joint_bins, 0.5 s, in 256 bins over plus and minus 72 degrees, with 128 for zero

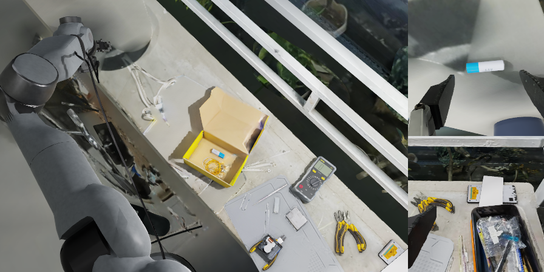R joints -89 40 23 137 56 -30 35, 426 -211 201, 82 12 -56, 14 -99 0, 100. L joints 54 -4 29 -45 46 -23 5, 225 928 44, 25 47 -85, -88 47 0, 68. Camera 100 84 1146, 21 30 -93, 82 -57 0

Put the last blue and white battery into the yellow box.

128 128 128 128 128 128 128 255 122 118 126 141 135 124 129 172
